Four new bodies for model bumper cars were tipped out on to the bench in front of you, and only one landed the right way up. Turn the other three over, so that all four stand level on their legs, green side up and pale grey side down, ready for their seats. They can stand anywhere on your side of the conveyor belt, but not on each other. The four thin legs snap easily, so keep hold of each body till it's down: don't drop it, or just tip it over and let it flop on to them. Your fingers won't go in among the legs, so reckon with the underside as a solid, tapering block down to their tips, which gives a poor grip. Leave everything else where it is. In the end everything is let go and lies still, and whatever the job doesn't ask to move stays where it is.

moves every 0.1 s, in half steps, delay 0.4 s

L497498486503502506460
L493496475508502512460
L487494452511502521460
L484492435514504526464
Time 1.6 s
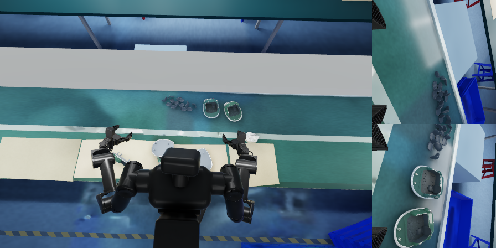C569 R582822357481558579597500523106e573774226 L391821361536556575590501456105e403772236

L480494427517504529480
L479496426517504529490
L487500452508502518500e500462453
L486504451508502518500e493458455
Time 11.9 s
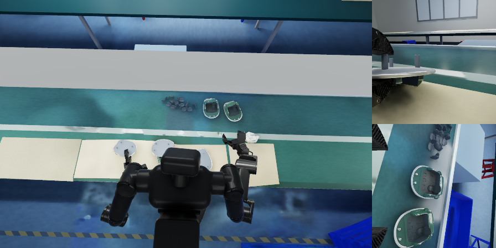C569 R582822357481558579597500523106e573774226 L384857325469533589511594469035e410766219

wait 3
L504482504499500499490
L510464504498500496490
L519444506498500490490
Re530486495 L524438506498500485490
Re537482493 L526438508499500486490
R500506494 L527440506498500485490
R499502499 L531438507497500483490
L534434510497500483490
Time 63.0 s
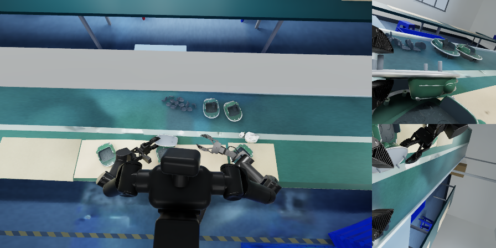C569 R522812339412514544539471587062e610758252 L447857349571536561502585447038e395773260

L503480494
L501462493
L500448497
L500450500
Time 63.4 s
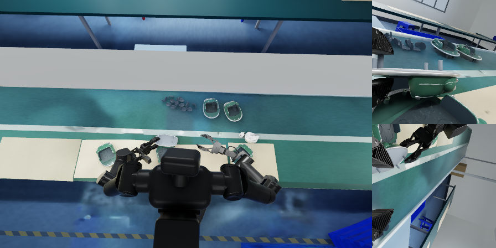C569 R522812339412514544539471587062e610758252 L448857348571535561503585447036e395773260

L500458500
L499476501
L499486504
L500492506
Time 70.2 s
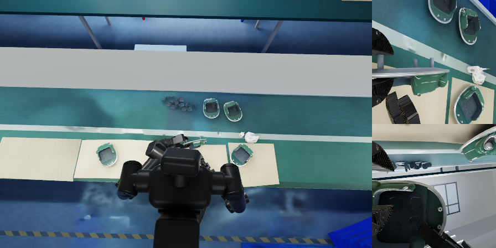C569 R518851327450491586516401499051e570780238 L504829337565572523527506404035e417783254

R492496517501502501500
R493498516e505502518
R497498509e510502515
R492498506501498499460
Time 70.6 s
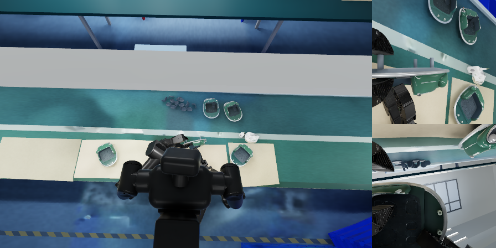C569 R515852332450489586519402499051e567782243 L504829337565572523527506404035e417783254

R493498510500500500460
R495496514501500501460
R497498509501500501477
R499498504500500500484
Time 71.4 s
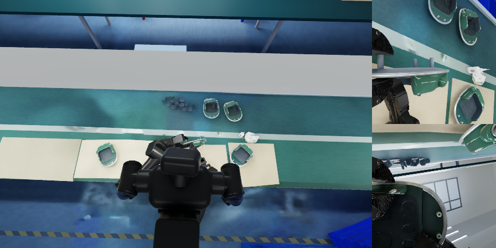C569 R513851336451488586520402498017e567783247 L504829338565572523527506404035e417783254

Re507500507
hold
hold
hold
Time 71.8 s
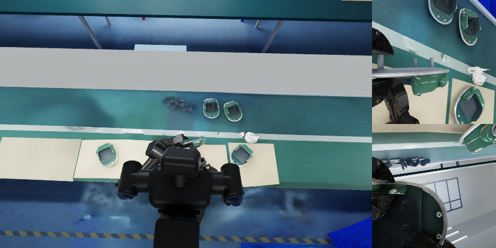C569 R513851336451488587520402498017e567783247 L504829338565572523527506404035e417783254

L501500499500500500528
L501500499500500500528
L500500500500500500525
L492504503500498503510
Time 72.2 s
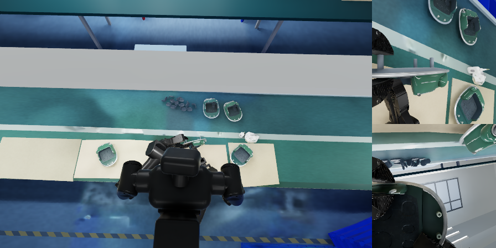C569 R513851336451488586520402498017e568783247 L504829338565572523527506404035e417783254

L492504503
L494504503
L496502502
L496502502
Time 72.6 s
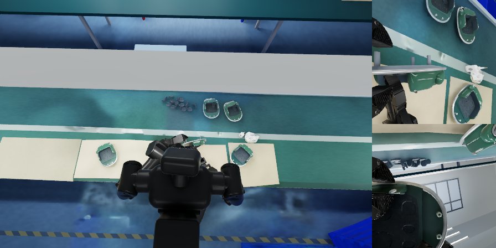C569 R513852336451489587519402498017e568783247 L505828337566572522527506404060e417783254

L490492499
L483482495
R503502497493500499490 L469466490
R505504494486500498490 L456454486
R508502491491500497490 L467468491
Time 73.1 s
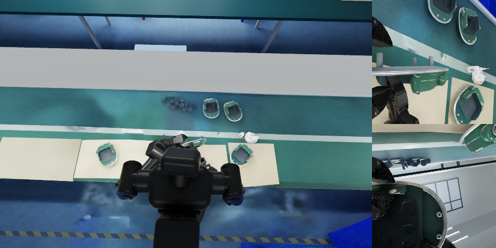C569 R513851336451488587520402498017e568783247 L504828337565572523527506404061e417783254

R509504487484500496490 L469466490
R514508485473502494490 L460456482
R512500484480502495490 L466462490
R512500481477502495490e537474466 L476472491
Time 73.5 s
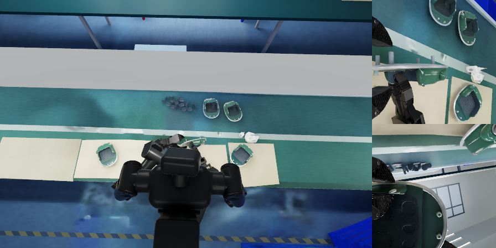C569 R513852336451494587519402503017e571782244 L498822335565572523527506404061e412781252

R516508480467502494490e544468462 L474472490
R516504474464500494490 L484482493
R515502475464502494490 L494494497
R519502480464502491490
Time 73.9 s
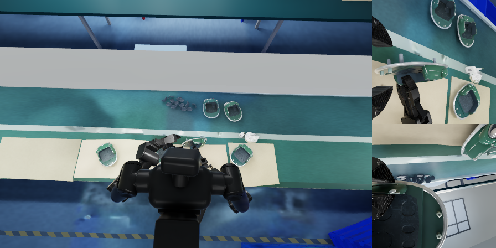C569 R515853334452509587515403518017e576778237 L491814333565572523527507404061e408779250

R518502478464502491490
R518500481466502493490
R518500481466502493490
R518502481466502493490
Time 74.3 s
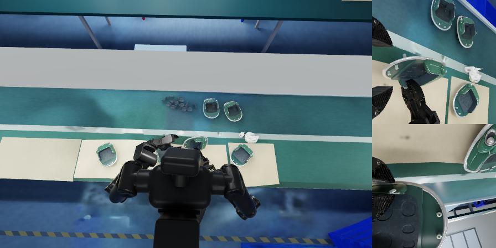C569 R519856330455535582510411544017e584771230 L489811332565572523527507404061e406778250

R518502481466502493490
R519502482466502493490
R518500484466502493490
R518502484464502491490
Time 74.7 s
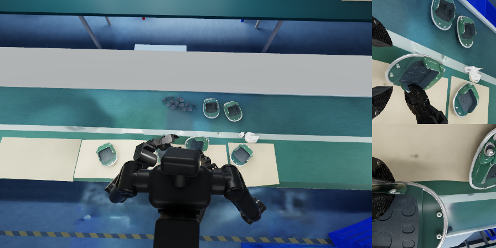C569 R523857326459559570506425566017e589767226 L489811332565572523527506404061e406778249

R517500488466502493490
R517498494469502493490
R517500491467502491490
R515500490466502493490
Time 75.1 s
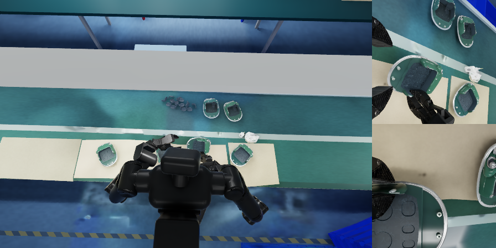C569 R526859321464578551503446584017e590765226 L489811332565572523527506404061e405778249

R512500490466502493490
R514504491469502493490
R514508491469500493490
R511508497481500496490
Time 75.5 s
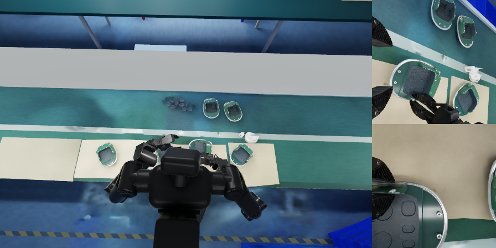C569 R531860316470591528502471596017e590768231 L489811332565572523527506404061e405778249

R504510504493500499490
R505516494491500497490
R504518493491500497490
R504514496494500497490
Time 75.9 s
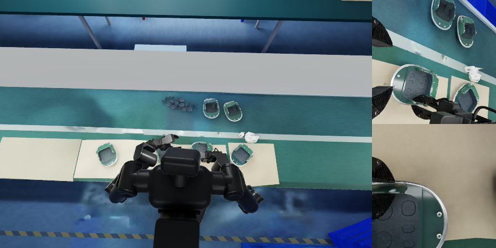C569 R533861314474596507502493600017e588773238 L489811332565572523527506404061e405778249

R504514496
R503516497
R500516497 Le510504495
R500510497 Le510504495
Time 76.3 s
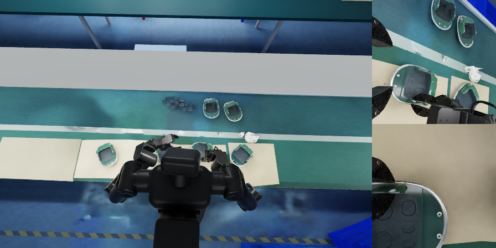C569 R534864313475597502502498600017e587774241 L489811332565572523527506404061e406778249

R501504496
hold
hold
hold
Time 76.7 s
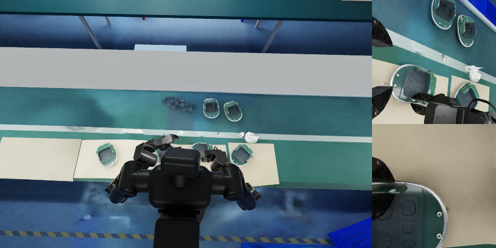C569 R534866313476597502502499600017e586775242 L489811331565572523527506404061e406778249

hold
hold
hold
hold
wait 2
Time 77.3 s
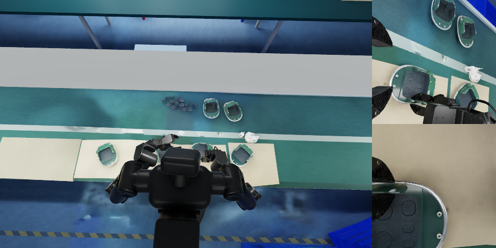C569 R534867313476597502502499600017e586775242 L489811332565572523527506404061e406778249

hold
hold
R500500500497500500528
R500500500497500500528
R499500501500500500524
R499502499500500500510
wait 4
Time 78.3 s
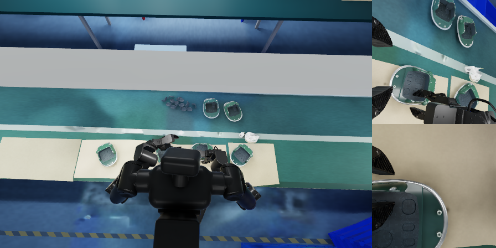C569 R534867313476597501502499600042e586775242 L489811332565572523527506404061e407778249

R501494499
R503488500
R510468501
R516452501
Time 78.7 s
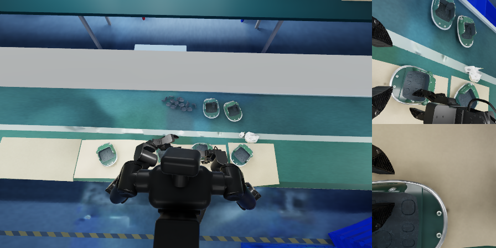C569 R534867313476597501501500600043e586775242 L489811332565572523527506404061e407778249

R528438496
R538428489
R547432481
R551438474
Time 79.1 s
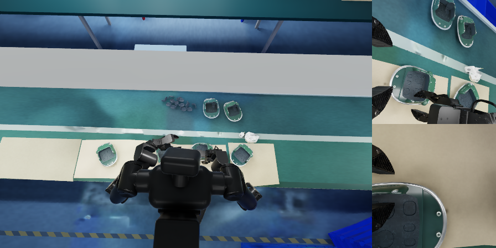C569 R535863313476597500501500600043e588774241 L489811332565572523527506404061e407778249

R544452476
R536464482
R519482491
R507494498
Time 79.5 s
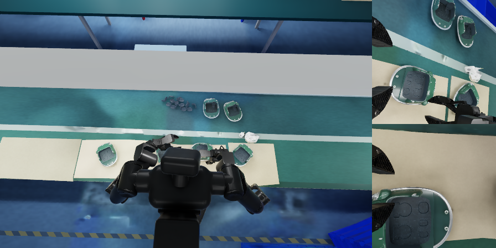C569 R543849310475597500501500600043e596767237 L489811332565572523527506404061e407778249

hold
hold
hold
hold
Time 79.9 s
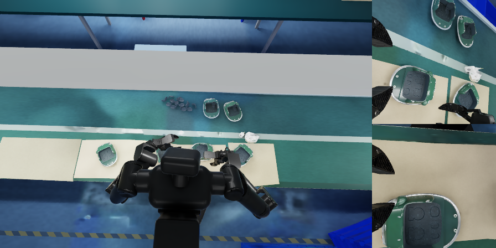C569 R548844306476597500502500600043e601761233 L489811332565572523527506404061e407778249

hold
hold
hold
hold
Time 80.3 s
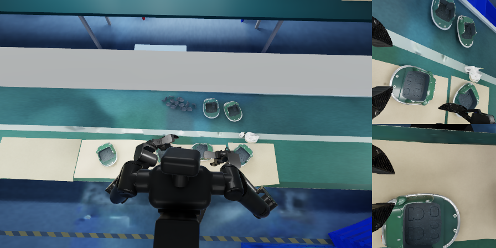C569 R548843306476597500502500600043e601761233 L489811332565572523527506404061e407778249

hold
hold
hold
hold
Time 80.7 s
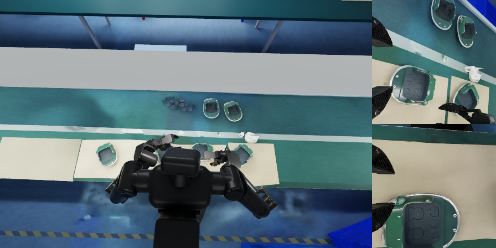C569 R548843307476597501502500600043e601761233 L489811332565572523527506404061e407778249

done
